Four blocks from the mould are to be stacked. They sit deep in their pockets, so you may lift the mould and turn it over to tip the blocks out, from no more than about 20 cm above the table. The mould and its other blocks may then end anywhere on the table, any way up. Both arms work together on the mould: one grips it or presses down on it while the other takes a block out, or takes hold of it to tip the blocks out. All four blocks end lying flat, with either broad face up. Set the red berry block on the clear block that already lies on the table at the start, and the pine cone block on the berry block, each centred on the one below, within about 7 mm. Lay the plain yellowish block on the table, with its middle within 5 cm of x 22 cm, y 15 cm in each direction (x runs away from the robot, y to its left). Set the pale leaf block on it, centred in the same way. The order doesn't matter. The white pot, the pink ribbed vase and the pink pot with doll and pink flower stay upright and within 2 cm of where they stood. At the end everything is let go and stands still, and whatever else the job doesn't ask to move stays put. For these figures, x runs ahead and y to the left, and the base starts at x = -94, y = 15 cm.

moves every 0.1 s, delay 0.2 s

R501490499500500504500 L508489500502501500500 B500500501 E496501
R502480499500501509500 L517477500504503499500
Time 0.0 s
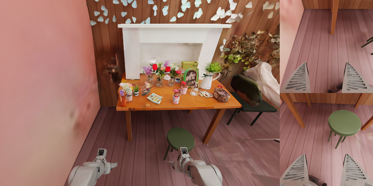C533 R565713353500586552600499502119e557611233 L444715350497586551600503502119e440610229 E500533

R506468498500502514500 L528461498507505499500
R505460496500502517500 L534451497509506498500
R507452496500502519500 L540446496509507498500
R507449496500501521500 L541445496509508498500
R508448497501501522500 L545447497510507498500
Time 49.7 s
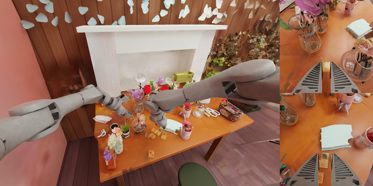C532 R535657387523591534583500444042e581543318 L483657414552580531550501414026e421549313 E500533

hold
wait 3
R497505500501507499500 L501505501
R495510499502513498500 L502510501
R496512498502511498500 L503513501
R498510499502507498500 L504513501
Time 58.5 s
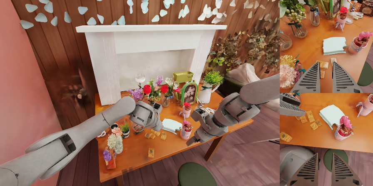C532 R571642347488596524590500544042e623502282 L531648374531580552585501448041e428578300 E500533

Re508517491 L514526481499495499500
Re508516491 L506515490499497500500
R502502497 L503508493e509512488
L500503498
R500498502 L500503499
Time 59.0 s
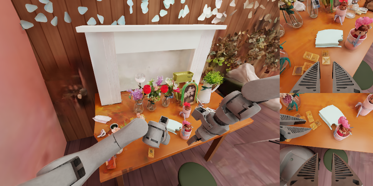C532 R571642347488596524590500543042e626507279 L537657367528580554589500454041e436589292 E500533

R500498502 L499502501
R501499501 L498501501
hold
hold
hold
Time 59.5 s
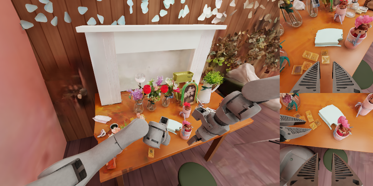C532 R571642347488596524590500543042e626508279 L537658367527580553589500454041e437590291 E500533

hold
L503507506
L506514512
L507515513
L506512512e510502499
L505510509e510504496
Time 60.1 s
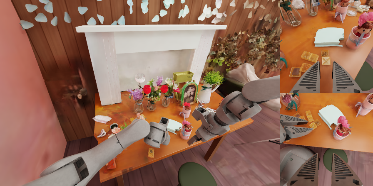C532 R571641347488596525590500543042e626508278 L538663372527580554589501454041e439589292 E500533

L506512503
L504508501
L502502501
hold
hold
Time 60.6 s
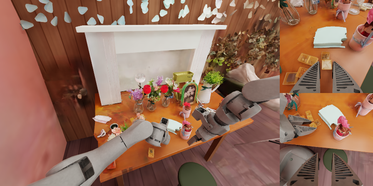C532 R571641347488596525590500543042e626508278 L539666374527580554589500454041e442590292 E500533

hold
L501500500500500499495
L501500500500500500495
L499500500500500500491
L499500500500500500491
L499500500500500500491
L501499499500500500491
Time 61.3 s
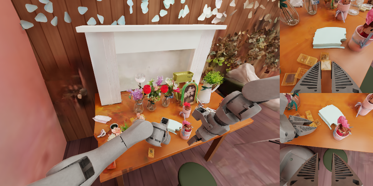C532 R571641347488596525590500543042e626508278 L539666374527580554589500454029e442590292 E500533

L501499499500500500495
L500499500500500500495
L499485500500500500495
L498471500500500500506
L490455499500504499500
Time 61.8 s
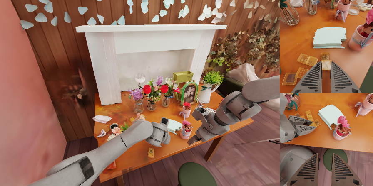C532 R571641347488596525590500543042e626508278 L539664374527580554589501455028e441589293 E500533

L480447500500508499500e482495502
L468442505501509501500e476490506
L467442502500510501500
L461445509501511501500
L453450516501511502500e440437530
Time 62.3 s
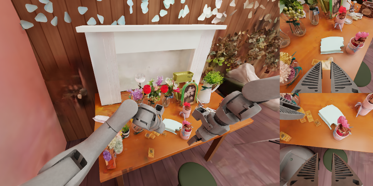C532 R571641347488596525590500543042e626508278 L529638374535580549583498444028e431583295 E500533

L436454537503508502500
L438461536502510501500
L436476537501511502500e449429501
L433483541501512502500e454422497
L432497549501513501500e465428496
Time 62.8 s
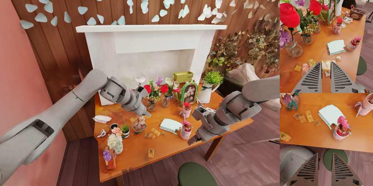C532 R571641347488596525590500543042e626508278 L507621383544580541570499428028e409560302 E500533

L428508555501515500500e477440499
L431523555502515500500e491460504
L434536552502515501500e505477510
L449549540501512502500e515497513
L468553529501507501500
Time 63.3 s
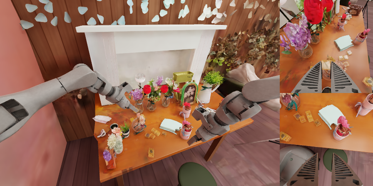C532 R571641347488596525590500543042e626508278 L483632402551580532554499416028e403544304 E500533

L491546515
L497541508
L497536504
L497532502
L498519500
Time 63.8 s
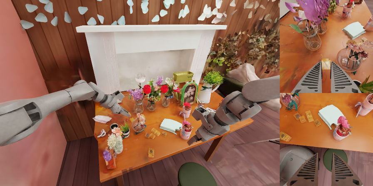C532 R571641347488596525590500543042e626508278 L477651409552580531551500414028e409547308 E500533

L499508499
hold
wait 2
L508505505
L517509510
L520509510
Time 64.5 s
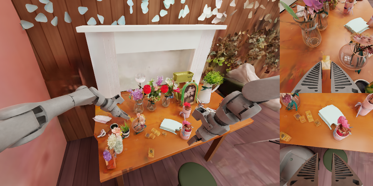C532 R571641347488596525590500543042e626508278 L477657410552580531551500414028e414550310 E500533

L517507509
L511508506
L508508504
L504505502
L502502500
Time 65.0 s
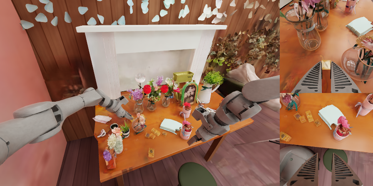C532 R571641347488596525590500543042e626508278 L483661414552580531551500414028e423551314 E500533

L500500500
hold
hold
L500500500500501501514
L500500500500501501513
L500498501500500500509
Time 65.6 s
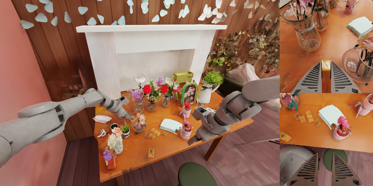C532 R571641347488596525590500543042e626508278 L484662413552580530550500414031e425552314 E500533

hold
hold
hold
L498489499
L494479496
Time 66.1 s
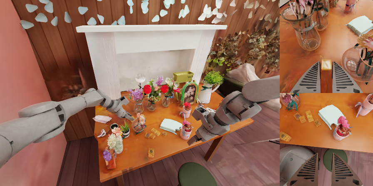C532 R571641347488596525590500543042e626508278 L483662413552580530550500413039e422550313 E500533

L488470494
L483468492
L478463489
L475460487
L474460488
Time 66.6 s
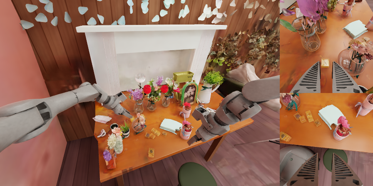C532 R571641347488596525590500543042e626508278 L479649409552580530550500413039e412546309 E500533

L475461488
L481468490
L485475493
L493487496e492499493
L498494498e497503496
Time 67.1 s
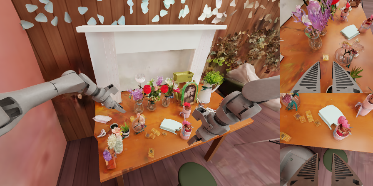C532 R571641347488596525590500543042e626508278 L468632404552580530550500414039e400539302 E500533

L500504496
L501503497
hold
hold
hold
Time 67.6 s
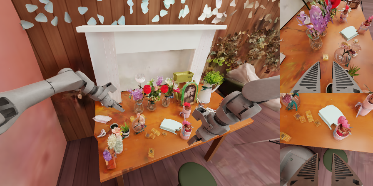C532 R571641347488596525590500543042e626508278 L468630404552580530550500414039e398539301 E500533

hold
hold
hold
hold
hold
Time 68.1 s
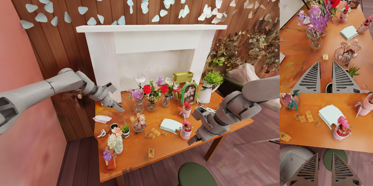C532 R571641347488596525590500543042e626508278 L468631404552580530550500414039e398539301 E500533

hold
hold
hold
hold
hold
